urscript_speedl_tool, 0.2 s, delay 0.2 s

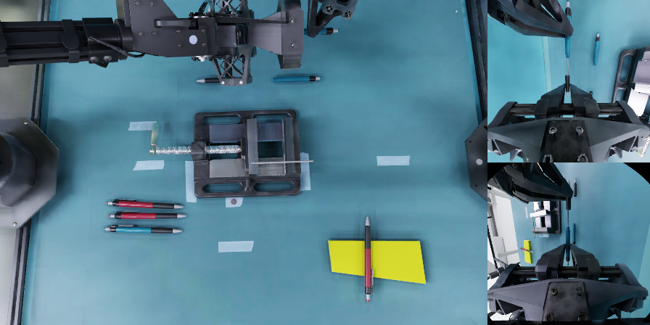R 93 656 380, -32 82 -48, -1 50 86, 9. L -19 661 370, 26 83 49, 2 50 -87, 8. Camera 782, -4 98 22, 100 4 0

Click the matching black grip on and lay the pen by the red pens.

speedl(in_tool([0.000, 0.000, 0.000, 0.00, 0.00, 0.00]), a=5) # right
rq_move(255) # right
speedl(in_tool([0.021, 0.001, 0.007, 0.00, 0.00, 0.00]), a=5) # left
rq_move(255) # left
